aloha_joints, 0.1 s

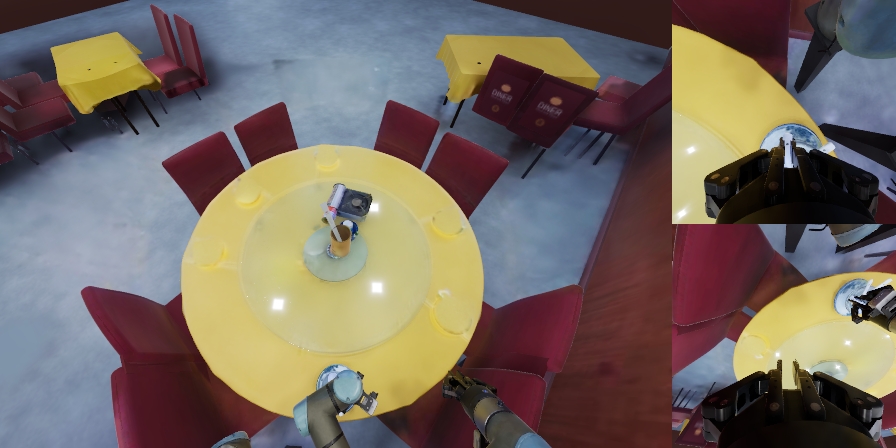R joints 45 -128 111 -95 -71 -41, 369 -303 407, 46 1 -89, -1 100 0, 19. L joints 33 -95 126 -124 -95 -116, 316 -36 125, -5 -9 -99, -87 50 0, 11. Camera 312 24 1224, 55 3 -83, 5 -100 0
[0.581, -1.660, 2.197, -2.170, -1.665, -2.031, 0.12, 0.789, -2.228, 1.946, -1.652, -1.235, -0.715, 0.22]

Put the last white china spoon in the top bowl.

[0.583, -1.655, 2.203, -2.180, -1.664, -2.031, 0.00, 0.789, -2.228, 1.946, -1.652, -1.235, -0.715, 0.22]
